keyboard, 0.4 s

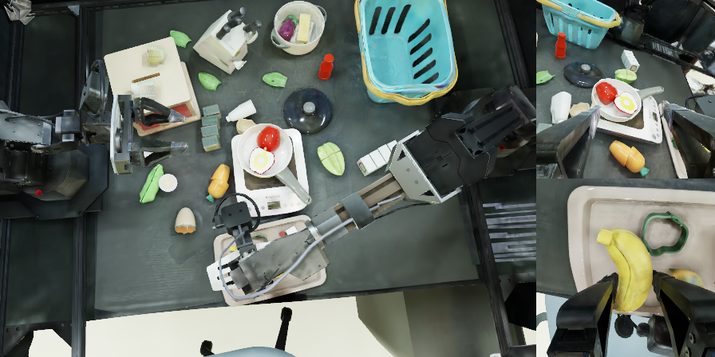R -43 743 -24, -10 100 2, 94 8 32, 31. L -160 596 210, 97 21 11, 19 -38 -91, 60. Camera 783, -1 98 21, 100 1 0

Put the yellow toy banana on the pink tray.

R> f16 s1 x30
